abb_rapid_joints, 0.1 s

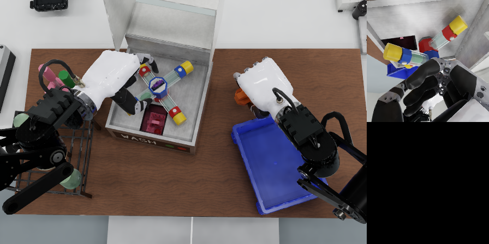R joints 33 -25 40 93 -131 25 -18, 452 -98 119, 6 42 -91, 84 47 28, 36, tips -56 110 186, -63 170 204, -63 120 151, -83 124 141, -103 129 132. L joints -78 40 17 -99 60 24 16, 438 93 212, -3 -73 -69, 97 -20 17, 50, tips 35 105 188, 38 189 198, 43 127 147, 64 131 139, 85 135 132. Camera 159 4 976, 26 3 -96, 2 -100 -3
T_ROB_R: MoveAbsJ [33.5,-25.0,39.8,92.6,-131.3,25.2,-18.4], vmax, fine, tool0;
T_ROB_R: g_MoveTo 35.7;
T_ROB_R: Set_thumb [-56.1,110.1,186.3];
T_ROB_R: Set_index [-62.5,169.7,203.8];
T_ROB_R: Set_middle [-63.1,119.7,150.6];
T_ROB_R: Set_ring [-83.3,124.4,140.8];
T_ROB_R: Set_little [-103.3,129.4,131.8];
T_ROB_L: MoveAbsJ [-78.5,39.7,17.1,-98.9,59.9,24.3,16.2], vmax, fine, tool0;
T_ROB_L: g_MoveTo 50.4;
T_ROB_L: Set_thumb [35.2,104.9,187.9];
T_ROB_L: Set_index [37.6,189.0,197.8];
T_ROB_L: Set_middle [43.0,126.7,146.6];
T_ROB_L: Set_ring [64.4,131.5,139.5];
T_ROB_L: Set_little [85.4,135.1,132.3];

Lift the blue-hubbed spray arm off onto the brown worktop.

T_ROB_R: MoveAbsJ [35.4,-21.6,37.9,83.8,-133.2,23.1,-16.7], vmax, fine, tool0;
T_ROB_R: g_MoveTo 0.0;
T_ROB_R: Set_thumb [-56.1,110.0,186.4];
T_ROB_R: Set_index [-62.5,169.9,203.8];
T_ROB_L: MoveAbsJ [-77.8,38.2,18.0,-96.3,63.5,25.9,13.6], vmax, fine, tool0;
T_ROB_L: g_MoveTo 56.5;
T_ROB_L: Set_thumb [35.2,105.1,188.0];
T_ROB_L: Set_index [37.7,188.7,197.8];
